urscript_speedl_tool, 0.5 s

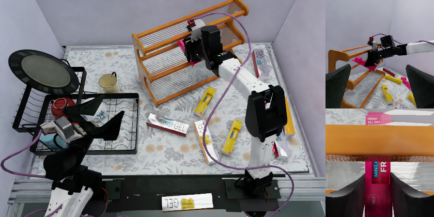R 99 744 719, -42 43 80, 88 -1 47, 36. L -166 579 351, 50 -58 64, 72 -13 -68, 91. Camera 941, -2 86 50, 100 2 0

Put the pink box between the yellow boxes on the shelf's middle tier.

speedl(in_tool([-0.007, 0.000, 0.008, 0.00, 0.00, 0.00]), a=5) # right
rq_move(172) # right
speedl(in_tool([0.000, 0.000, 0.000, 0.00, 0.00, 0.00]), a=5) # left
rq_move(0) # left
